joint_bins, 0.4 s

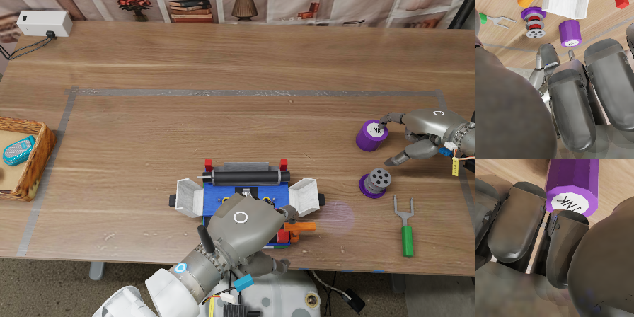R joints -54 -54 -3 -88 -29 22 34, 555 -332 83, 2 15 -99, -100 0 -2, 81, tips -76 -118 231, -71 -215 231, -30 -138 134, -6 -138 134, 8 -149 123. L joints 85 16 24 -151 74 -2 -43, 309 -58 198, 6 -35 -93, 97 -19 14, 58, tips -72 131 223, -72 202 224, -35 150 122, -17 156 123, 5 158 114. Camera 182 13 778, 44 1 -90, 1 -100 -1

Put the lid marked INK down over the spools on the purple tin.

131 130 127 130 129 125 130 223 128 128 128 128 128 128 128 128 128 128 128 128 128 128 128 128 128 128 128 128 128 128 164 128 128 128 128 128 128 128 128 128 128 128 128 128 128 128
